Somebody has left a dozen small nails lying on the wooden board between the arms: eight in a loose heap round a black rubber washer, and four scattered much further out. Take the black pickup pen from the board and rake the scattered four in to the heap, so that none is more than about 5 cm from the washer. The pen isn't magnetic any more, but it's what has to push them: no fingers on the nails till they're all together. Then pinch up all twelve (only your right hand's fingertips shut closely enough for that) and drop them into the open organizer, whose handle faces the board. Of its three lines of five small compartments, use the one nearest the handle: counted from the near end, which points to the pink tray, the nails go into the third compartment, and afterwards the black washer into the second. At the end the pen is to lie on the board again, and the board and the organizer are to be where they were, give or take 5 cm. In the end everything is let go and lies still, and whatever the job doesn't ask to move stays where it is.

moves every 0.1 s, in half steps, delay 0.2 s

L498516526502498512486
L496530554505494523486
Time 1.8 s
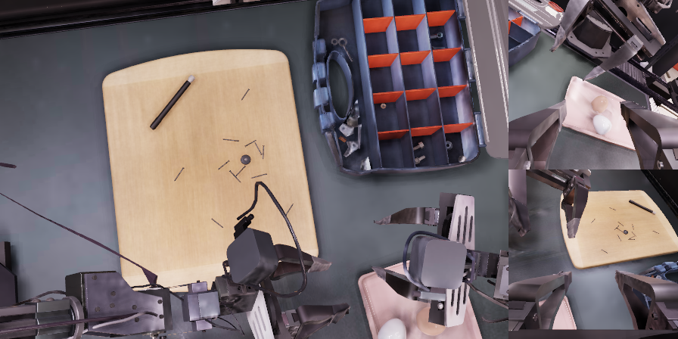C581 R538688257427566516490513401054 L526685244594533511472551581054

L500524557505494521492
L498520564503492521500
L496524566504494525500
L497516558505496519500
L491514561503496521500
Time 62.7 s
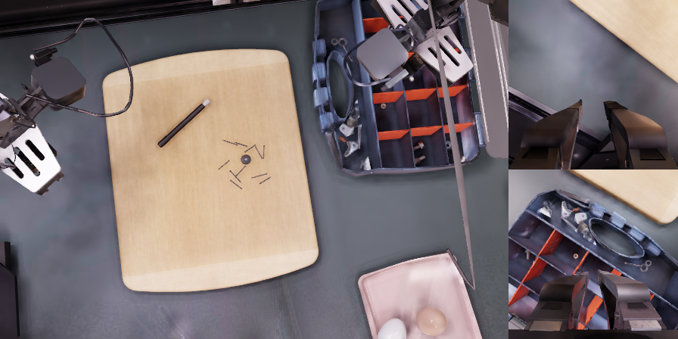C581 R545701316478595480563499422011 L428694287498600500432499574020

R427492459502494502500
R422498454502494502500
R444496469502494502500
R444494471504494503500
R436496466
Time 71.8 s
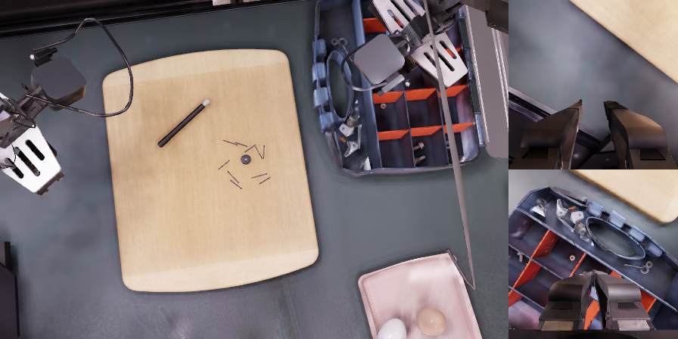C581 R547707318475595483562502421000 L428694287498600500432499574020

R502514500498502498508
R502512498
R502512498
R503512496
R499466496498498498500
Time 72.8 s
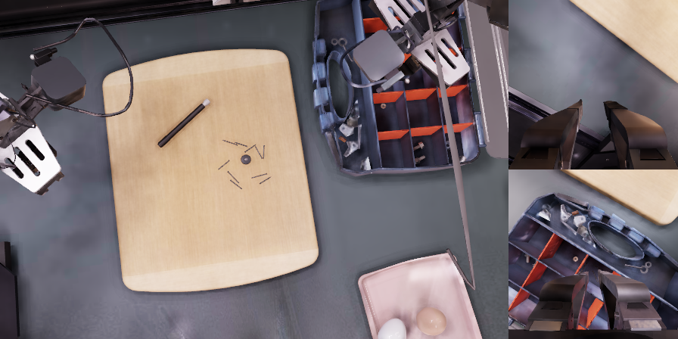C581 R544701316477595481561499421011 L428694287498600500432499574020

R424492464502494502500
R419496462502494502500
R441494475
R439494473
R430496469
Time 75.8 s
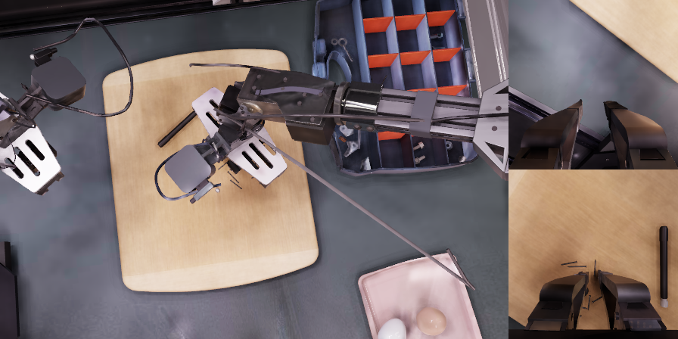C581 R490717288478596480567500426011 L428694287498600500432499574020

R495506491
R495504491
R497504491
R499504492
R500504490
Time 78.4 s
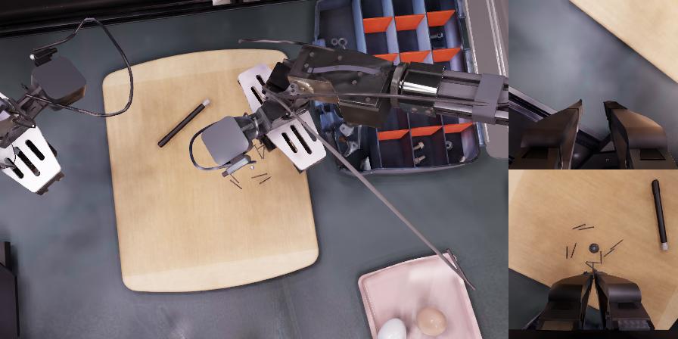C581 R506708295477596485553499415000 L428694287498600500432499574020

R563466542503514507500
R564470542503514507500
R563476542501514504500
R564478542501512504500
R566482542501512504500
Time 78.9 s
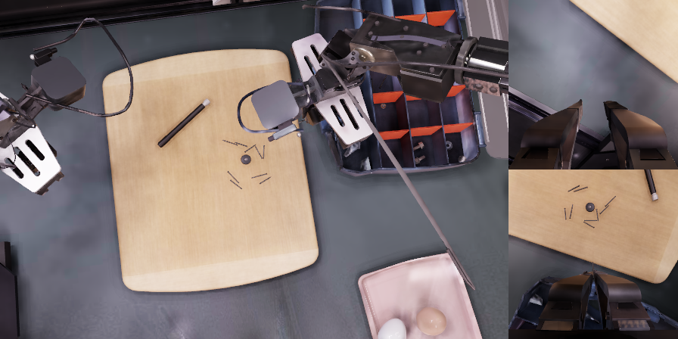C581 R521705304475596487543499410000 L428694287498600500432499574020

R564480542503514505500
R566482542503514505500
R561484539503512505500
R553486536503512505500
R542486529504510503500
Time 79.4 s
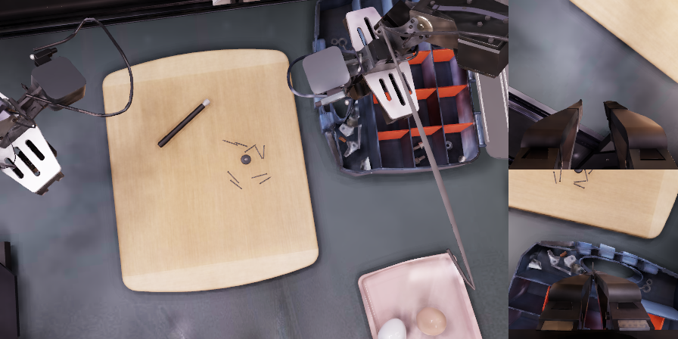C581 R536703312473596490534500406000 L428694287498600500432499574020

R533494521502506502500
R524500518502504502500
R520502515
R514500512504504503500
R512498512
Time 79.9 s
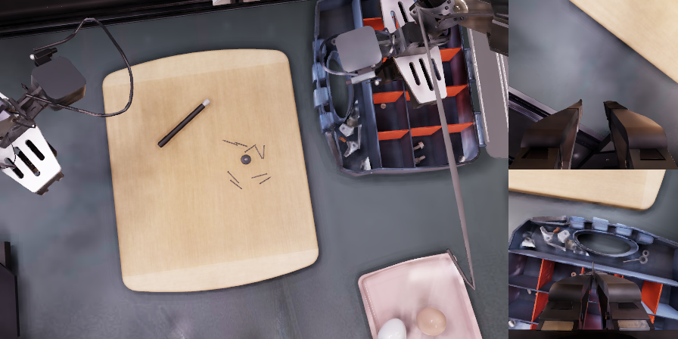C581 R544704317473596491529499404000 L428694287498600500432499574020

R510498512
R510498512503502505500
R511498510
R507496509
R503494507
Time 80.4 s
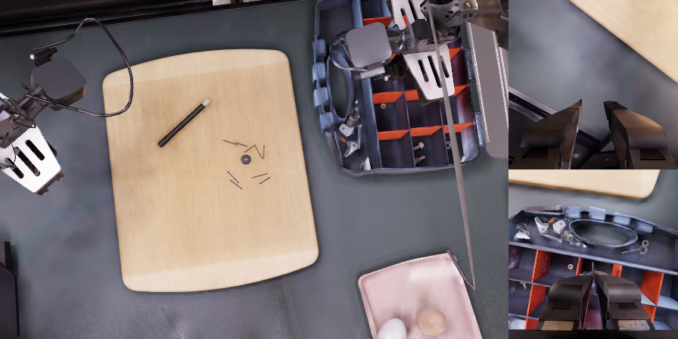C581 R547706318472596492527500404000 L428694287498600500432499574020

R501492504
R498492502
R497490504
R497490504
R500494502
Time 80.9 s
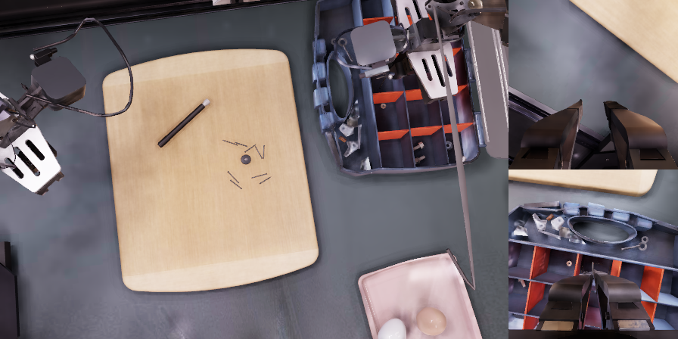C581 R548706319472596492527500404000 L428694287498600500432499574020

R498496502
hold
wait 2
R500520500
R500538500
R502536500498502498514
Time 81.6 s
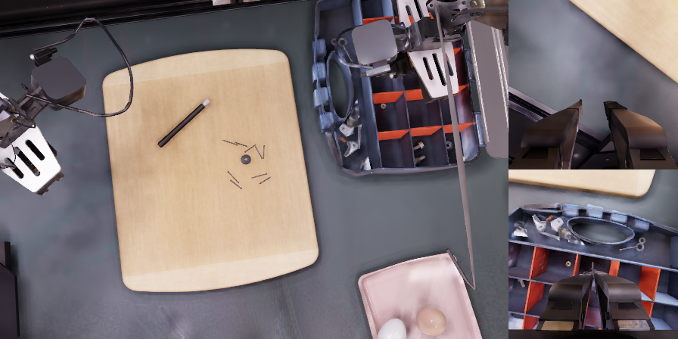C581 R548706319470595494527502404000 L428694287498600500432499574020

R502526498496502497512
R502516498496500497508
R504514499
R504512499
R502510498
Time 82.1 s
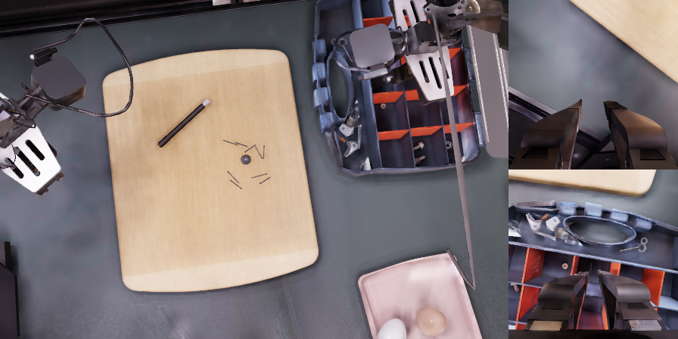C581 R547709320470595494527502404011 L428694287498600500432499574020

R501466496498508498500
R497422495498516498500
R463422490504518501506
R432444480506516503506
R429468475506510503500
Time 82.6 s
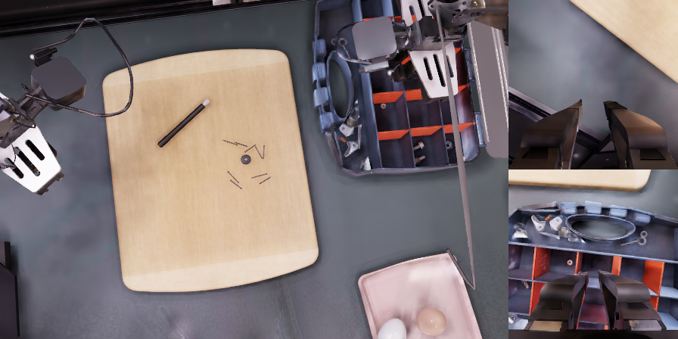C581 R548703319472596494516499401013 L428694287498600500432499574020

R425480475505508505500
R421492474504512503500
R413494471504512503500
R410496468504510503500
R409494470504510503500
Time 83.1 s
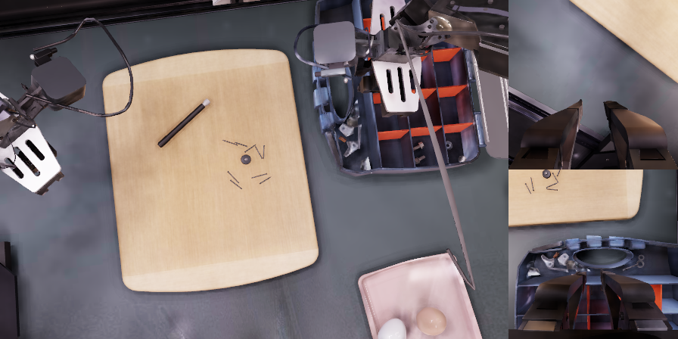C581 R533700313472596498505500400016 L428694287498600500432499574020

R411496471503512505500
R412494469503512505500
R410494468503512505500
R410492468503512505500
R410492466504512503500
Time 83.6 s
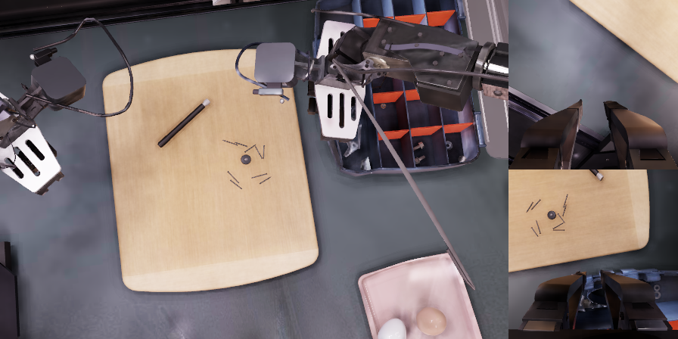C581 R516702306473596502494500400016 L428694287498600500432499574020

R410492464504510503500
R410488464503510505500
R412494465503512505500
R412498465503512505500
R428498471503508505500
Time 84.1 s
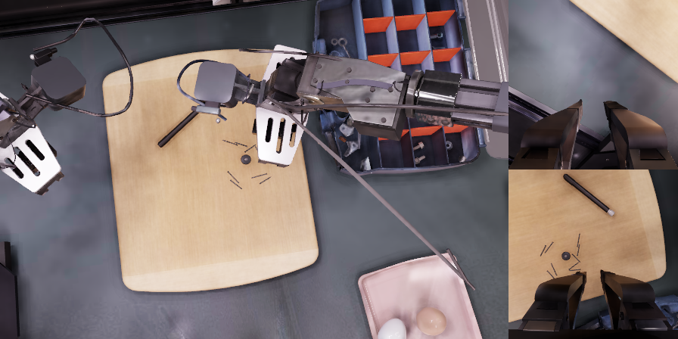C581 R499704300474596505482501402016 L428694287498600500432499574020

R450512480503504505500
R469524491503502507500
R478530497503500507500
R482524495503498507500
R489514494
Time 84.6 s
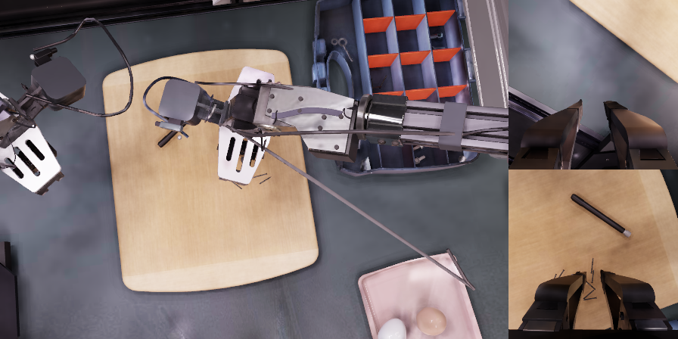C581 R491711297474596507478501403016 L428694287498600500432499574020

R493510493
R493510493
R493508493
R495504493
R493500495
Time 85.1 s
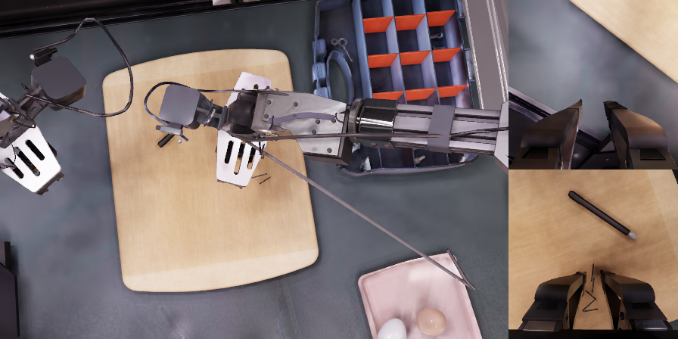C581 R490716297473596507478501402016 L428694287498600500432499574020

R493504495
R493508493
R495506493
R495504491
R499506492
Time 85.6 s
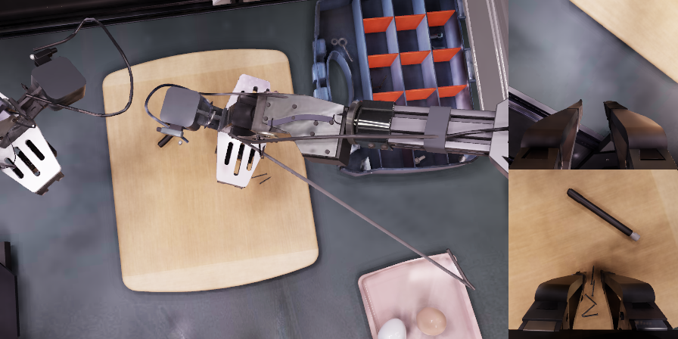C581 R490718297472596508478501402016 L428694287498600500432499574020

R499506492
R499506492
R501506492
R500506490
R501506492
R501506492
R501506492502500498483
R501506492502500498483
R500506490500500498493
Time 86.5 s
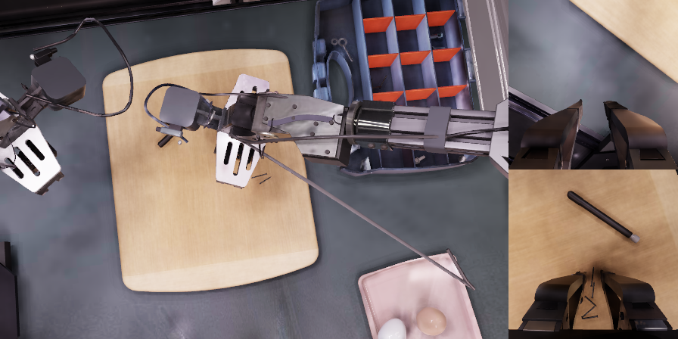C581 R489718297472595509478502402007 L428694287498600500432499574020

R500506488
R500504488
R498506486
R502476488500504500500
R503448490500508500500
R526438502500510500500
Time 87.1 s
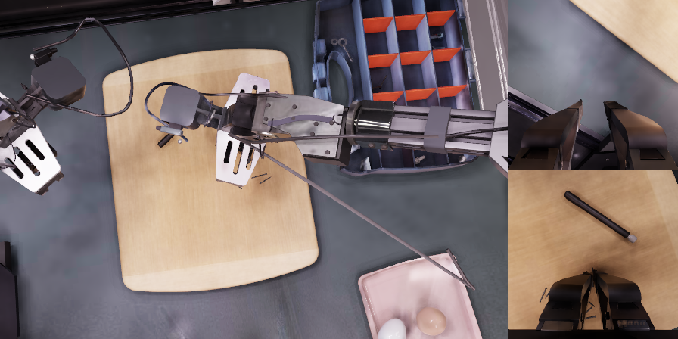C581 R490718298472596509476502403000 L428694287498600500432499574020

R540428514503510505500
R543432523503510507500
R552442532503510507500
R561448537503510507500
R565446538503510507500
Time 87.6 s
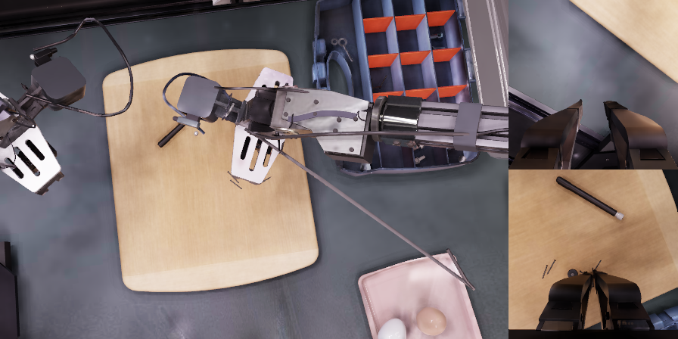C581 R500711299477597510470502405000 L428694287498600500432499574020

R541456526503506507500
R543462527503506507500
R554466528503506507500
R567464536503508507500
R544470529503506507500
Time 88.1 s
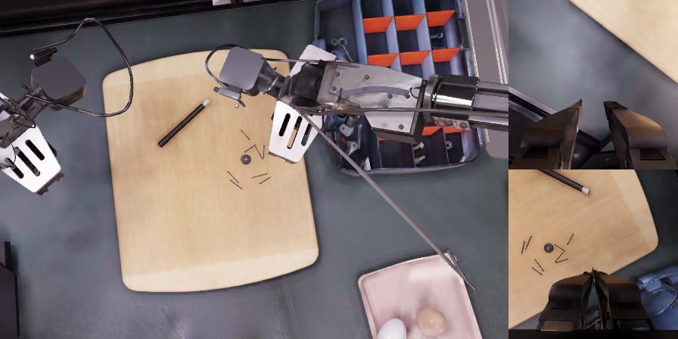C581 R513706305477597511464502407000 L428694287498600500432499574020

R544476529503506507500
R553478526503506507500
R568478534503508505500
R548480529503508505500
R548484527503508505500
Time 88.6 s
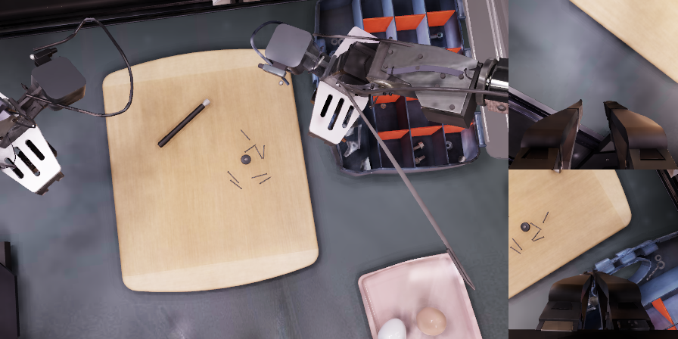C581 R527704311477596512458502409000 L428694287498600500432499574020

R553484526503506505500
R556482531503506505500
R550484530504506503500
R537492522504506503500
R528498516503504505500
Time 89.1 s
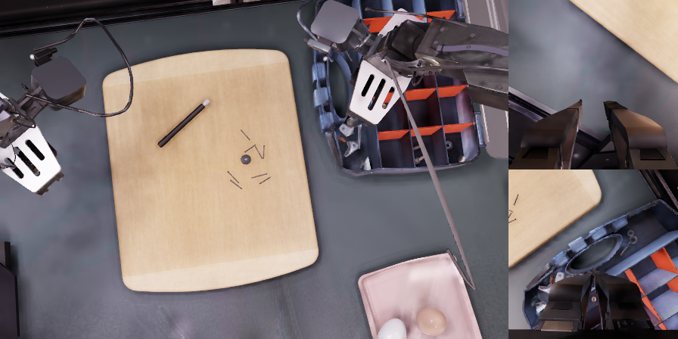C581 R539703317477596514453502412000 L428694287498600500432499574020

R522502513
R518500513
R513496510
R513496510504502503500
R512496512
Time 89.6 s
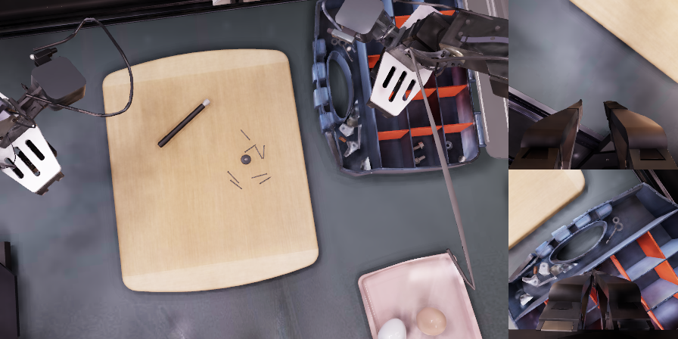C581 R544705319477596515451502413000 L428694287498600500432499574020

R510496512
R508496511
R505494507
R501492504
R499490504
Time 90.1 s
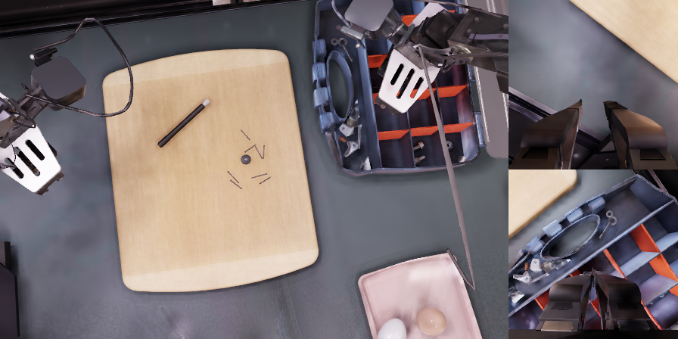C581 R547706320477596515450502413000 L428694287498600500432499574020

R497490504
R497490504
R497492504
R498496502
hold
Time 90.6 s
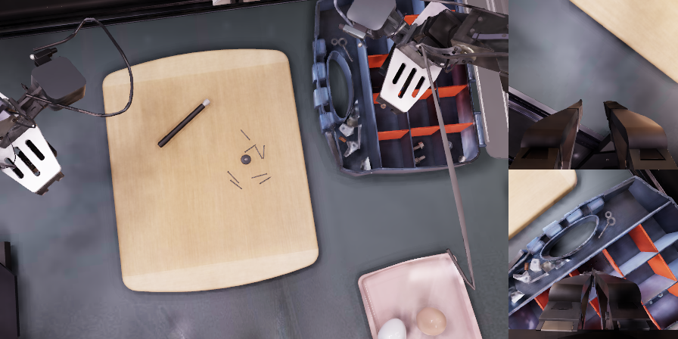C581 R547705320476596516450502413000 L428694287498600500432499574020

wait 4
R500520500
R500542500
R500538498498502498514
R502524498498502498512
R505514497498500498509
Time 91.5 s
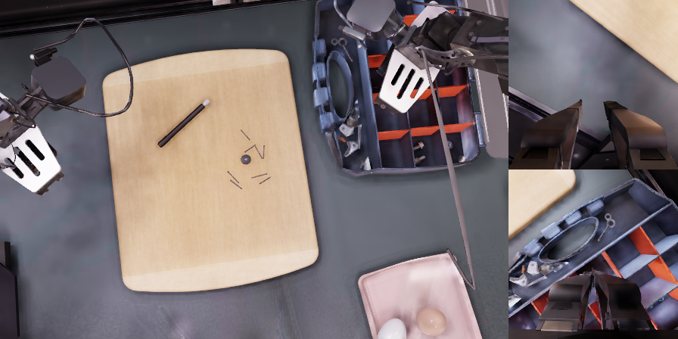C581 R546708321475595517450503413003 L428694287498600500432499574020

R503512496
R503512496
R503512496
R499466496498508498500
R495420495498512500500
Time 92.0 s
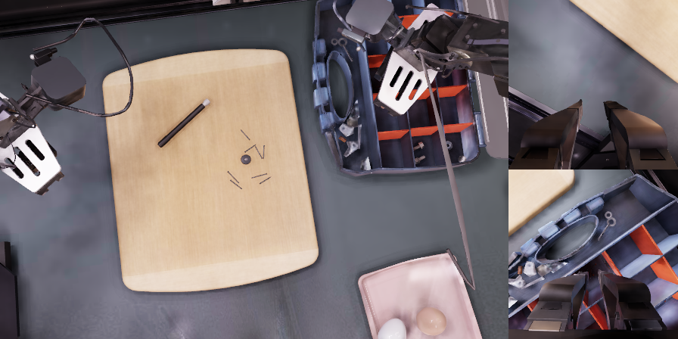C581 R547709321475595517450503413011 L428694287498600500432499574020

R463420488502514502500
R431444475503510505500
R424470470504506503500
R422486470502506500500
R419494472502508502500
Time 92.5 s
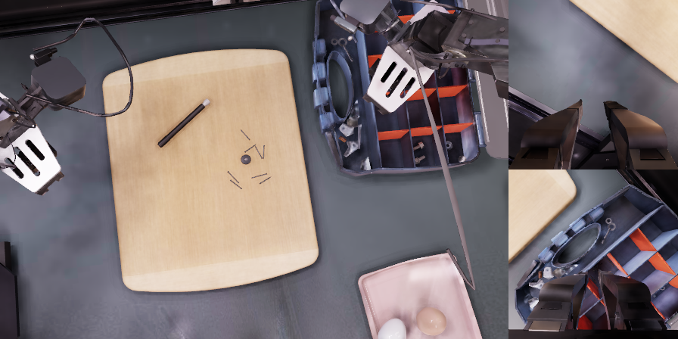C581 R541700317478596518441502419011 L428694287498600500432499574020

R414496469502508502500
R437494478
R439494477502504502500
R431494475502508502500
R416496465502508502500
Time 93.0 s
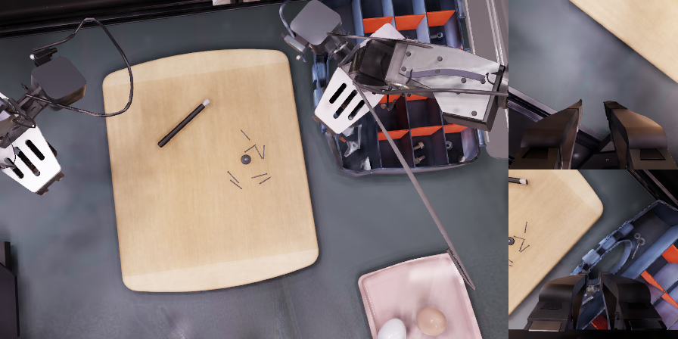C581 R527701312480596520436502423011 L428694287498600500432499574020

R435492472
R437492474504502503500
R429492475504508503500
R416494465502508502500
R437490472
